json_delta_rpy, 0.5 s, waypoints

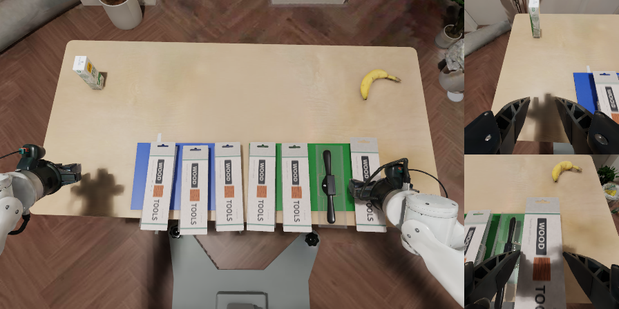R 469 -305 91, 50 2 -87, 4 -100 0, 73. L 450 470 140, 50 3 -86, 6 -100 0, 42. Camera 293 32 854, 29 3 -96, 7 -100 -1

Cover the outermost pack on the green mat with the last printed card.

{"right": {"position": {"x": 0.2, "y": 41.9, "z": -5.6}, "rotation": {"roll": 0.0, "pitch": 0.0, "yaw": 0.2}, "grip": 0.84}, "left": {"position": {"x": -0.1, "y": 0.1, "z": -0.1}}}
